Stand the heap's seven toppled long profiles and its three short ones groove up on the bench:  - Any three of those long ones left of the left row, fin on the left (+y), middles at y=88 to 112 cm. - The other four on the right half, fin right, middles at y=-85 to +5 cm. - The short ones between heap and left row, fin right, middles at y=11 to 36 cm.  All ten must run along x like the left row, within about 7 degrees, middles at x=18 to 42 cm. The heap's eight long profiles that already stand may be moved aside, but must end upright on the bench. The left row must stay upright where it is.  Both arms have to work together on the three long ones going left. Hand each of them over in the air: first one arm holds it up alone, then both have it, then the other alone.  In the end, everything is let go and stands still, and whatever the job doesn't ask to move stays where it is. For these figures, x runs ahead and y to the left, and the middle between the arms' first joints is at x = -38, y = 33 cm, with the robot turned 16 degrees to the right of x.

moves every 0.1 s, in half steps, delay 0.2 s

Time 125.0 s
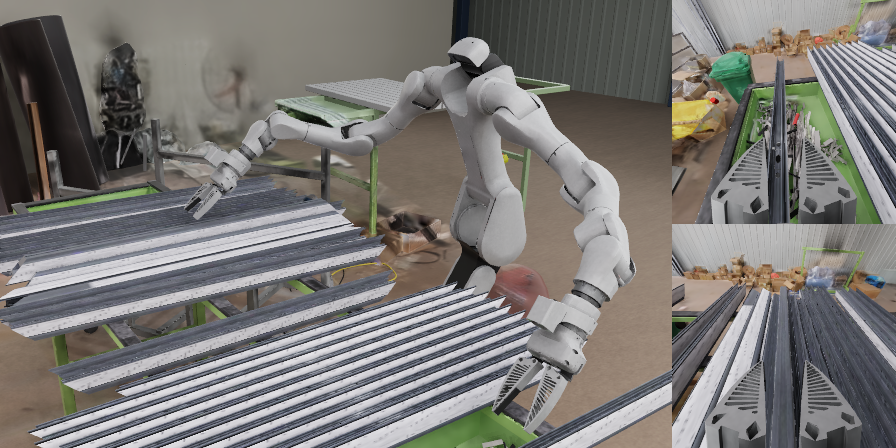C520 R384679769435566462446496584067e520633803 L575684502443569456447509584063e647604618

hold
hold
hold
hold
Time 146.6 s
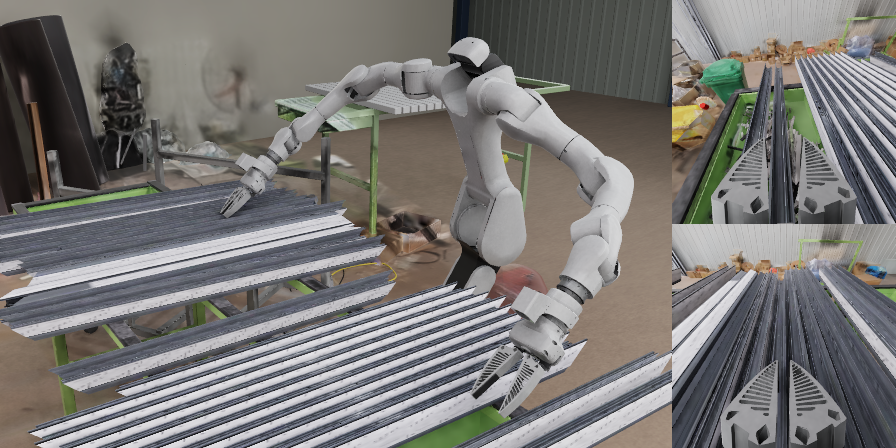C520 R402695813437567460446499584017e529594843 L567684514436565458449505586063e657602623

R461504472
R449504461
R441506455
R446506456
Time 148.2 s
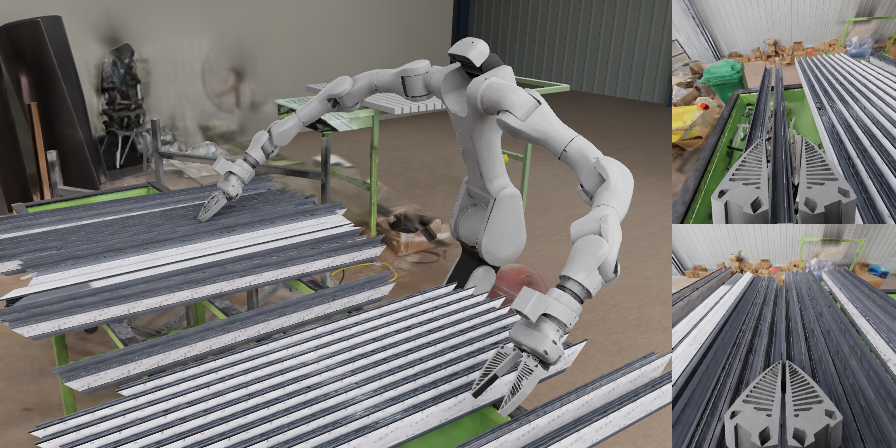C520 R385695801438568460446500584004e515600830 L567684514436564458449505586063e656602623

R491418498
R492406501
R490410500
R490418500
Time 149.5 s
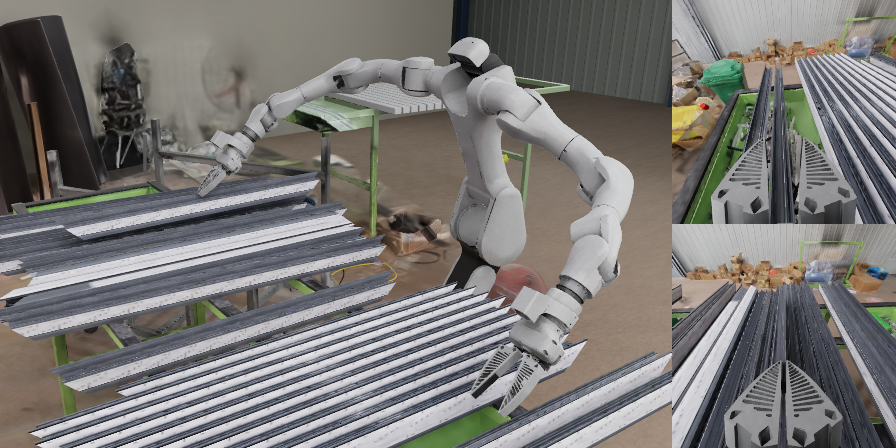C520 R385672801438568460446500584004e519589837 L567684514436564458449505586063e656602623

R496496499
R498498499
hold
hold
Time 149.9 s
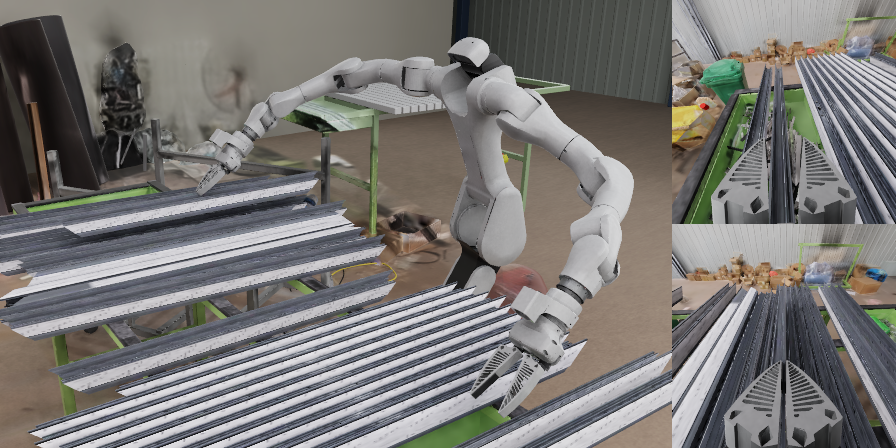C520 R384671801438567460446500584004e519589837 L567684514436564458449505586063e656602623

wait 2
R505500486
R512500471
R528498441
R537498420
R550498392
R556498379
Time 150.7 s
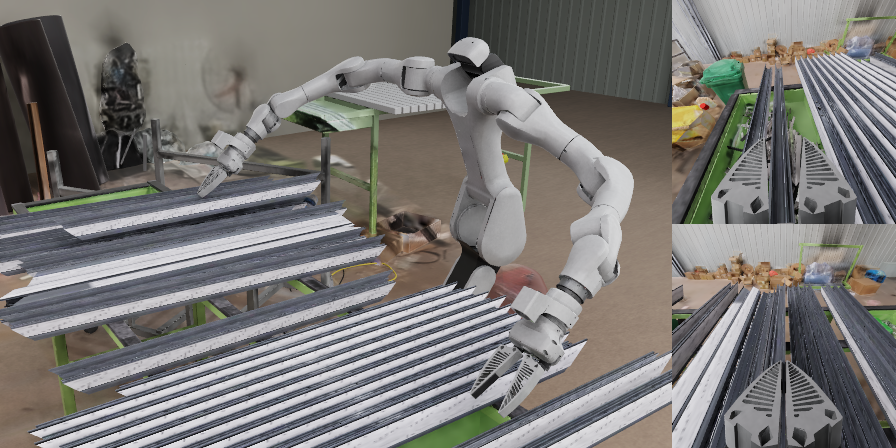C520 R390671789437567461446499584004e521588839 L567684514436564458449505586063e656602623

R562500371
R562500371497496500496
R563502369
R561502368
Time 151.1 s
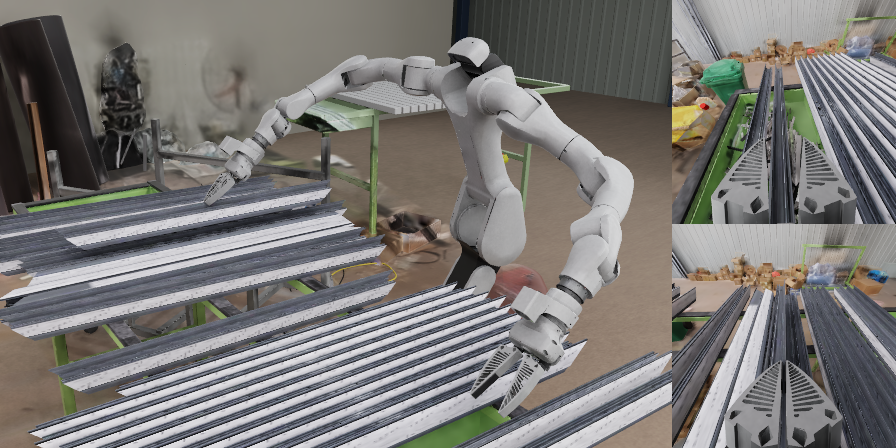C520 R399671768437567460446499584004e522588840 L567684514436564458449505586063e656602623

R567508367
R567510367e469520471
R565508366e463526463
R577528370499498494496
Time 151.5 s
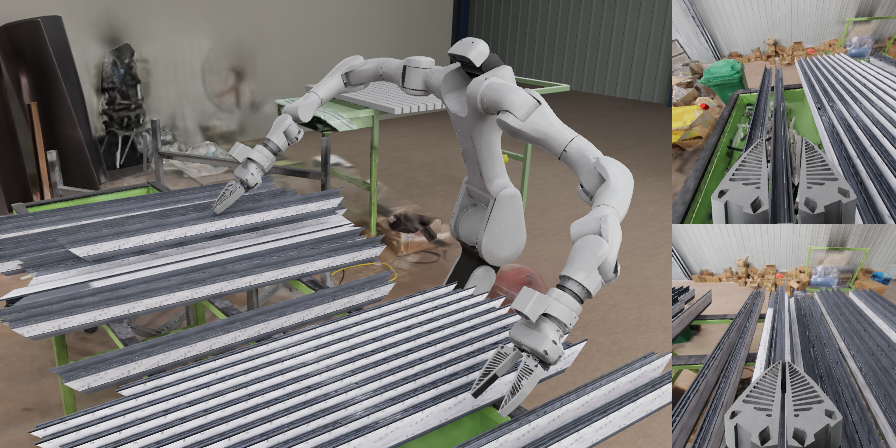C520 R410668740435565460446499584004e517589835 L567684514436564458449505586063e656602623

R580530370501496493496
R565506363
R565504363
R568506363e457540419
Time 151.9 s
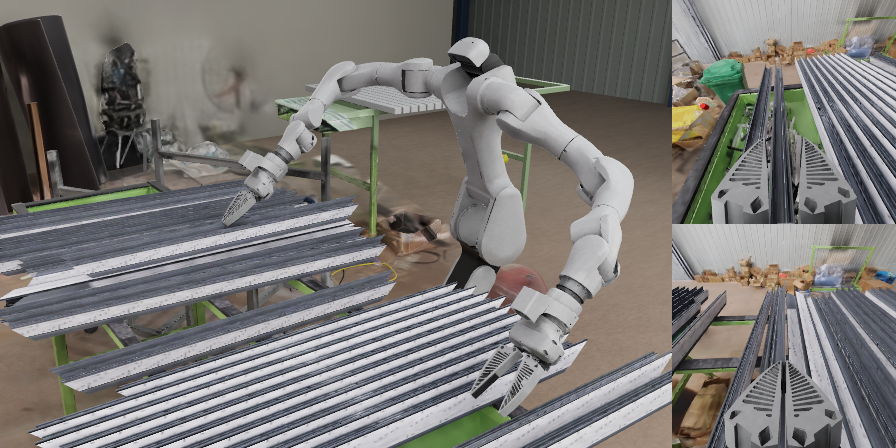C520 R422670716437566460446500584004e509593824 L567684514436564458449505586063e656602623

R571508363e461546409
R579526369
R577524370
R567506365
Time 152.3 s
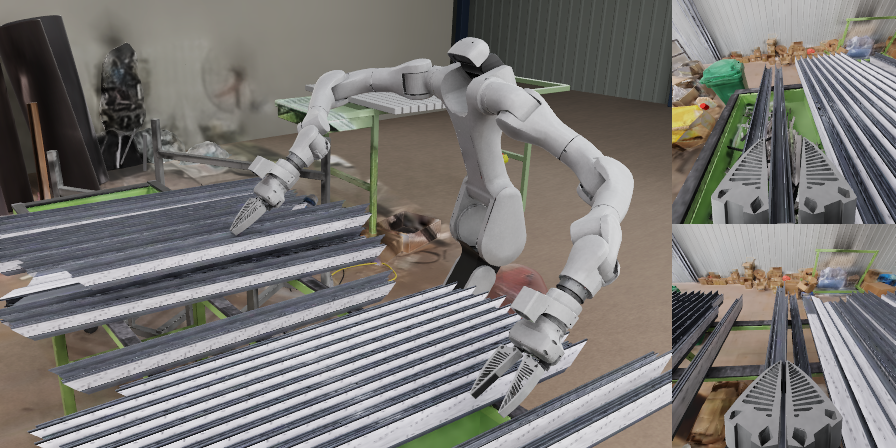C520 R432671694437567460446499584004e502598809 L567684514436564458449505586063e656602623

R568510366
R570512364
R558544396
R538568428
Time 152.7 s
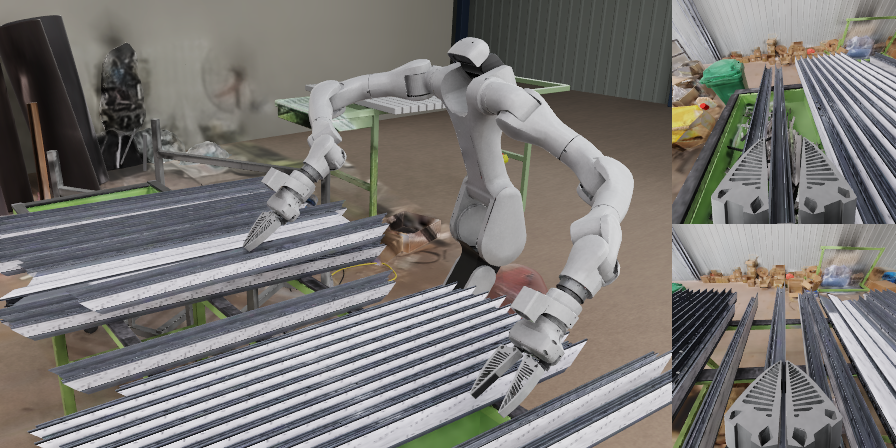C520 R443672669438567459446500584004e498603789 L567684514436564458449505586063e656602623

R519582469
R517584491e513528480
R510566500e507514491
R505546496
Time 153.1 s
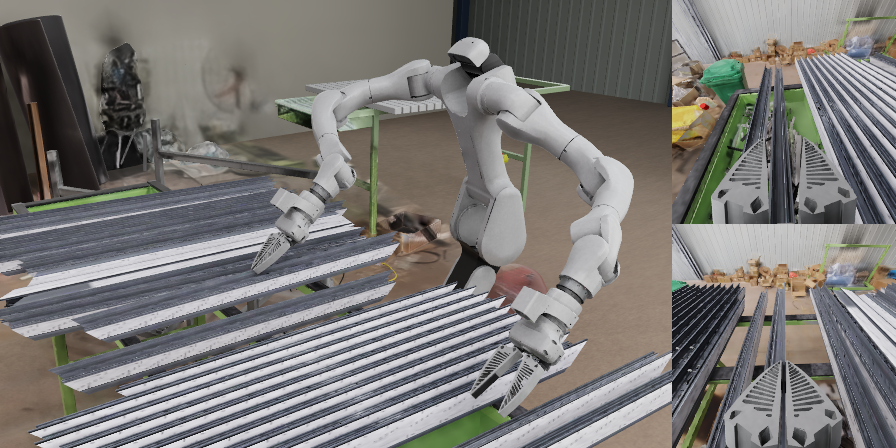C520 R447684660438567459445500584004e500607778 L567684514436564458449505586063e656602623

R505536496
R506540502
R507536501
R506532502
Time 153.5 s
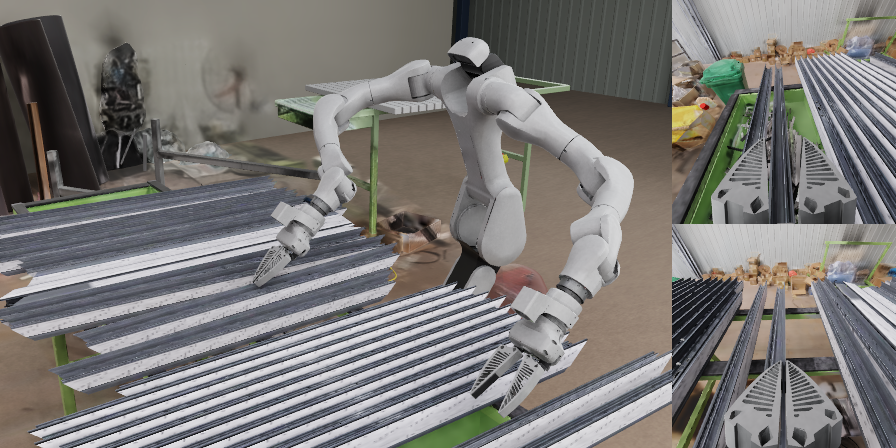C520 R447691660438566459445501584004e501610776 L567684514436564458449505586063e656602623

R507522501e501498496
R506514502e498494496
R504504498
hold
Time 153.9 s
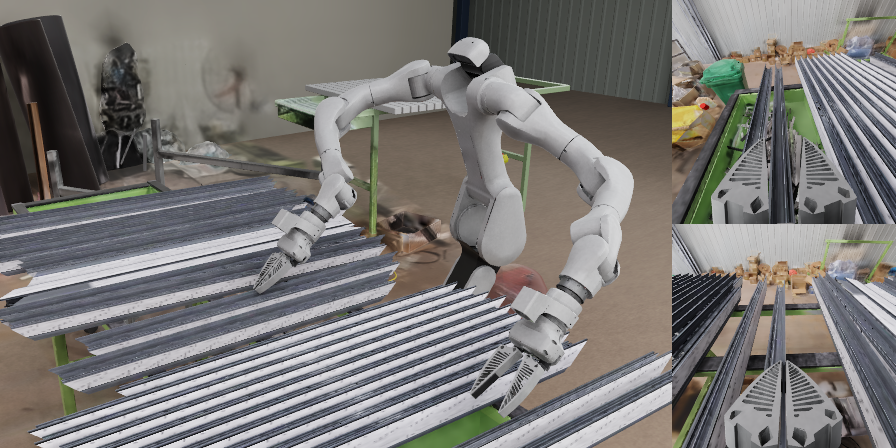C520 R448695660438567459445500584004e501611776 L567684514436564458449505586063e656602623

R503504500
R502504501
R502504501
hold
hold
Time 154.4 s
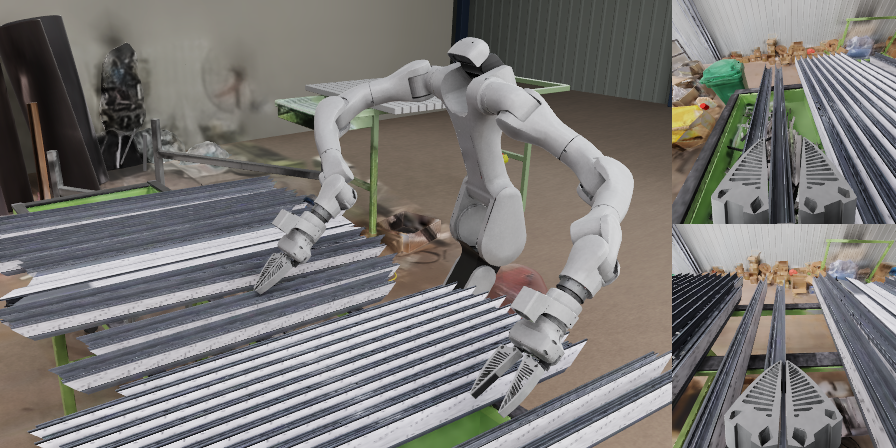C520 R448695660438567459445500583004e501610775 L567684514436564458449505586063e656602623

hold
hold
R500500500500500500518
R500500500500500500518
R500500500500500500516
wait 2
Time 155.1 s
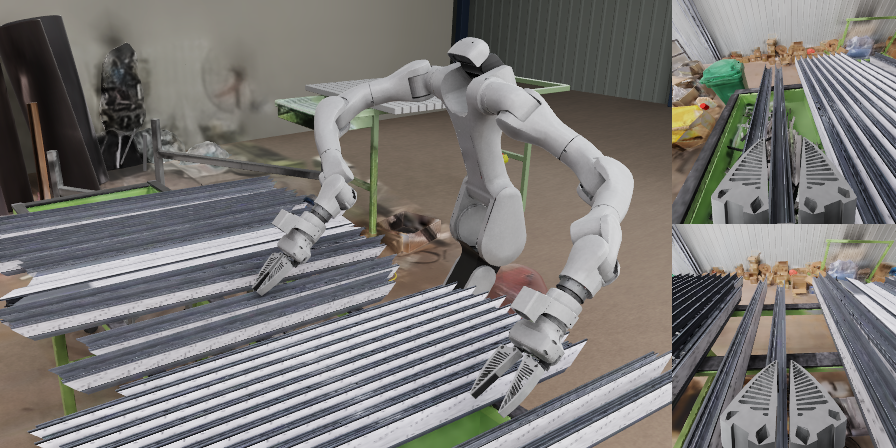C520 R448695660438567459445501583021e501610775 L567684514436564458449505586063e656602623

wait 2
R505488504
R508474506
R508456509
R508446509
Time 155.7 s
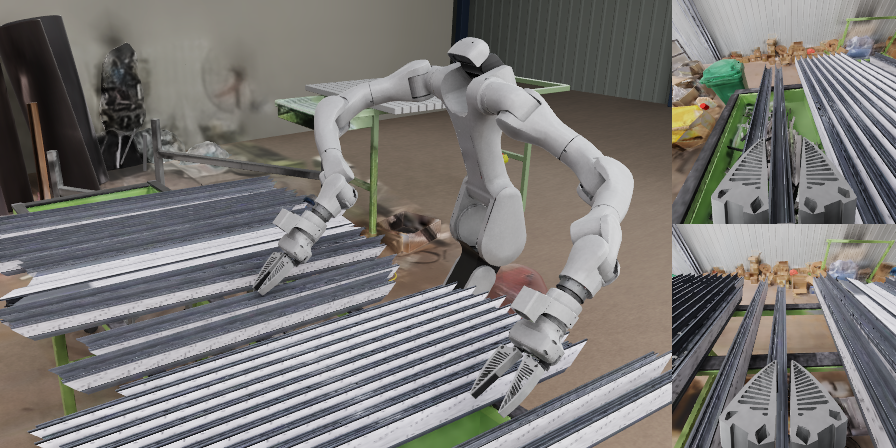C520 R450692660438567459445500583021e500608777 L567684514436564458449505586063e656602623

R497458518499500502505
R484478528500500500505e484464523
R464484553e484460543
R452474569
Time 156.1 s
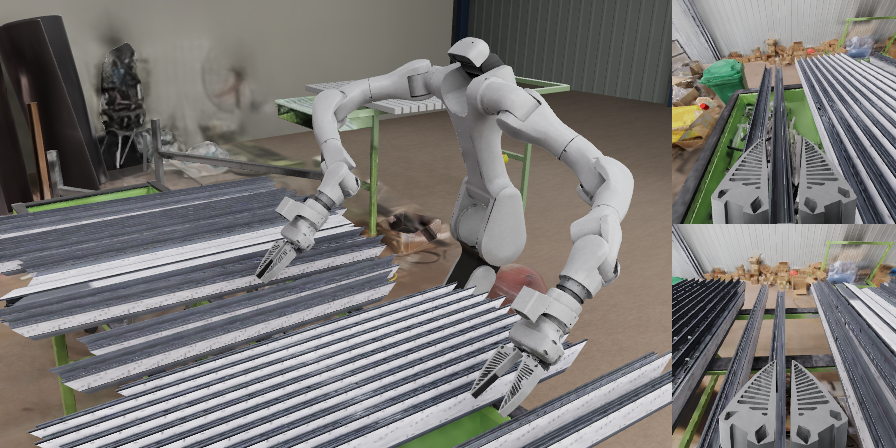C520 R450687664439567459444500583025e498604782 L567684514436564458449505586063e656602623

R439474595502500501500
R432476611503500500500
R424474618
R424476621503502500500
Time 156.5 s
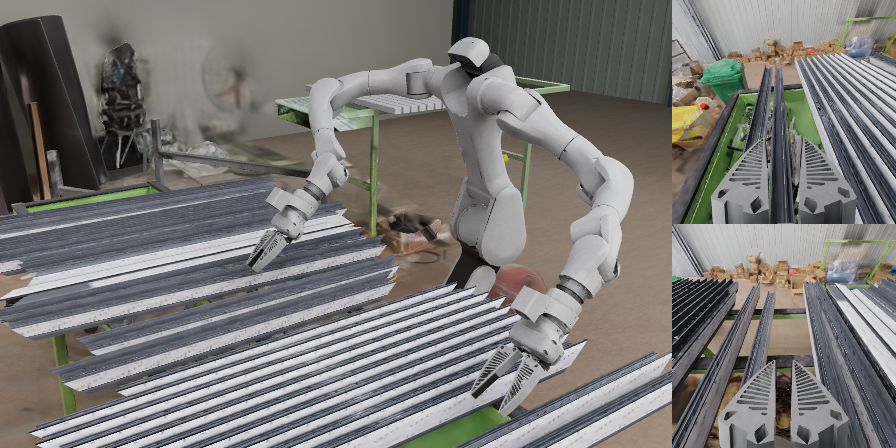C520 R438683682440568458444501583025e498596797 L567684514436564458449505586063e656602623

R426482622
R424482621e536492588
R426486622e540502582
R432498627
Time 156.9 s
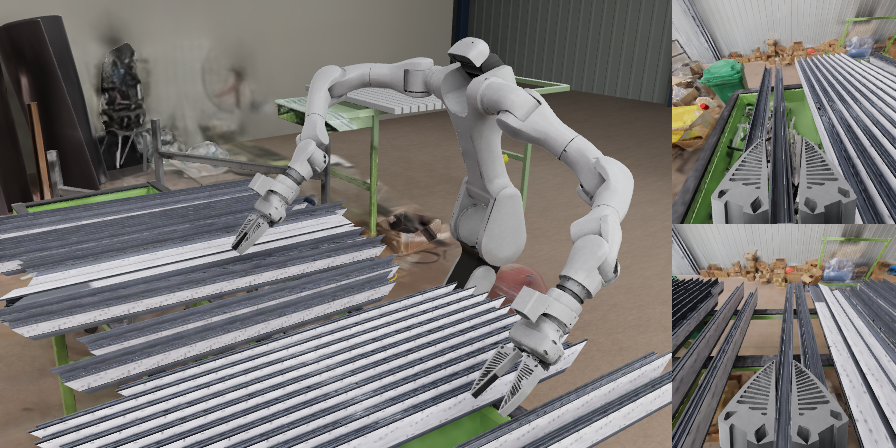C520 R426679701440568459443500582025e501591812 L567684514436564458449505586063e656602623

R434504628
R427496623
R428498626
R428500626e532510537
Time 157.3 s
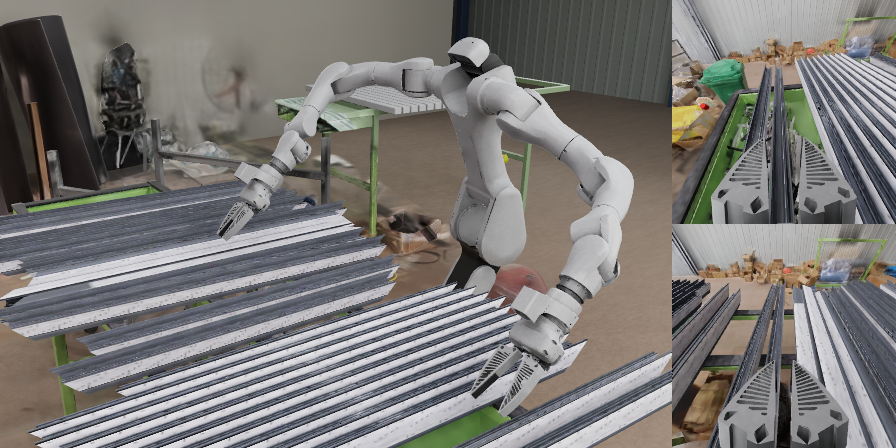C520 R414679724440569459443500582025e508591825 L567684514436564458449505586063e656602623

R429506625e528516529
R438522629
R439526628501504498500
R433514623
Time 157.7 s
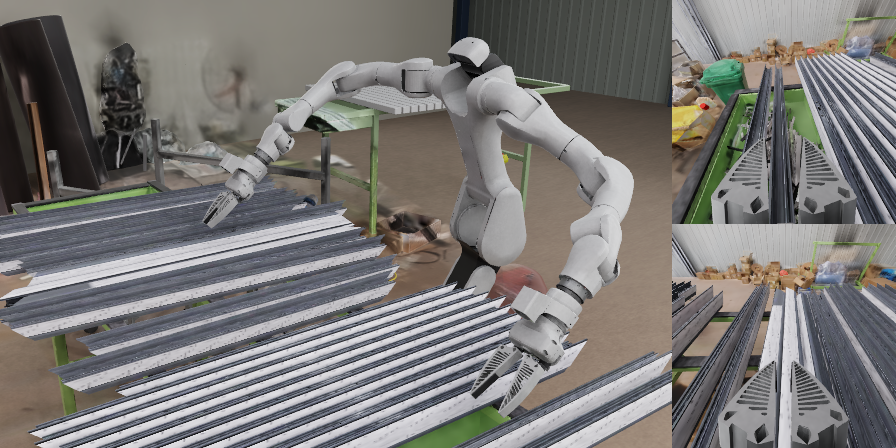C520 R398679750440568459444500583025e513592831 L567684514436564458449505586063e656602623

R434518621
R436522622500504503500
R445524607e494532485
R453526593e490536477
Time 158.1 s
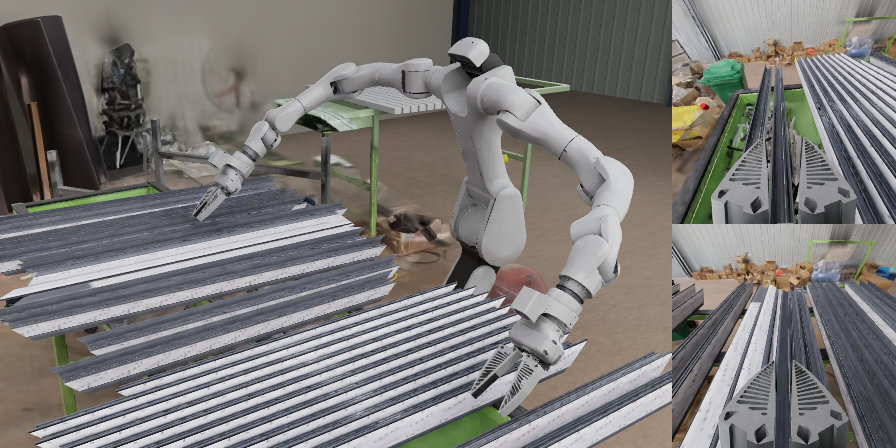C520 R385681772438567459445500583026e513594830 L567684514436564458449505586063e656602623

R473532568
R483526548
R488506519
R495502506
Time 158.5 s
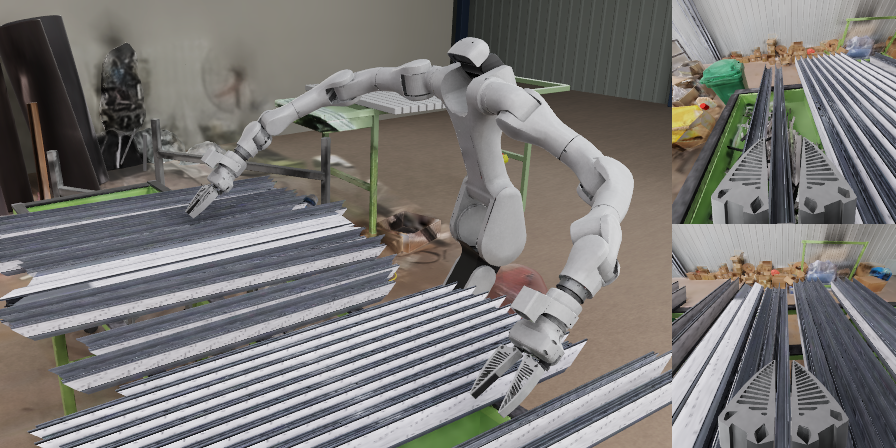C520 R379684784438567460446500584026e512598828 L567684514436564458449505586063e656602623

hold
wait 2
R498526499
R498552499
R504560498
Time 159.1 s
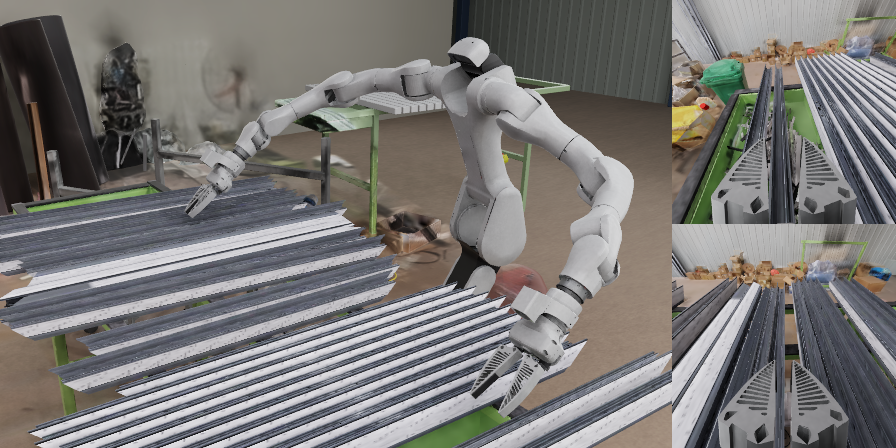C520 R378686785438567460446499584026e511600826 L567684514436564458449505586063e656602623

R505552496498502499500
R502534497
R501520498
R500508497
